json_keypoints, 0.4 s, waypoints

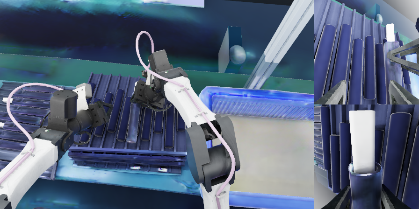R 420 49 253, 7 57 -82, 1 -82 -57, 31. L 359 145 295, 68 -38 -62, 6 -82 57, 46. Camera 8 -46 1051, 46 3 -89, 10 -100 2
{"right": {"points": [412.3, -19.1, 351.6, 420.0, 70.1, 267.8, 420.8, 28.3, 238.8]}, "left": {"points": [277.6, 191.6, 369.7, 361.2, 118.4, 313.8, 357.6, 172.3, 276.4]}}

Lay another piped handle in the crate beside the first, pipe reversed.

{"right": {"points": [399.6, -140.1, 370.3, 409.8, -81.5, 265.5, 410.4, -99.8, 257.3]}, "left": {"points": [240.7, 283.6, 334.2, 339.7, 259.0, 262.8, 310.8, 312.1, 235.3]}}
